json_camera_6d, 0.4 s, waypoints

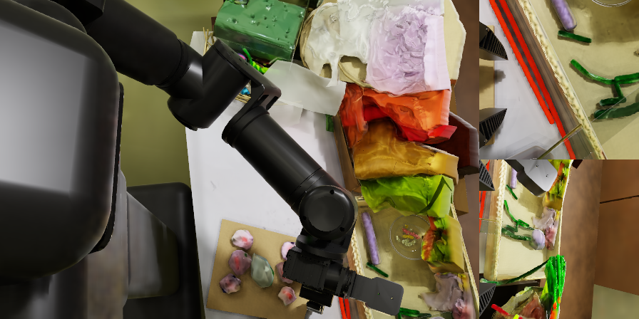R 168 313 618, 77 0 64, 23 93 -27, 94. L 164 246 847, 21 36 91, -34 90 -28, 57. Camera 922, 0 -29 -96
{"right": {"position": [0.168, 0.313, 0.618], "rotation": [0.600, -0.355, -0.717, 0.226, 0.935, -0.274], "gripper": 0.094}, "left": {"position": [0.164, 0.246, 0.847], "rotation": [0.918, 0.252, -0.306, -0.339, 0.899, -0.276], "gripper": 0.057}}

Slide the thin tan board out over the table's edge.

{"right": {"position": [0.168, 0.313, 0.618], "rotation": [0.600, -0.355, -0.717, 0.226, 0.935, -0.274], "gripper": 0.094}, "left": {"position": [0.166, 0.253, 0.868], "rotation": [0.917, 0.258, -0.305, -0.342, 0.901, -0.267], "gripper": 0.056}}
